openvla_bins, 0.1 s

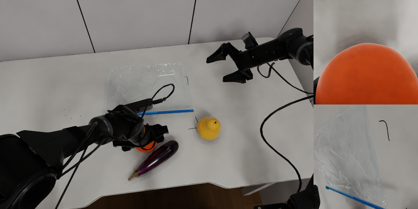R 207 -118 779, -72 20 66, 65 51 56, 99. L -37 115 744, 14 33 93, 96 -26 -5, 76. Camera 751, 0 -49 -87

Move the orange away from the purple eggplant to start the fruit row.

126 132 126 128 130 124 254 121 131 125 129 126 125 179
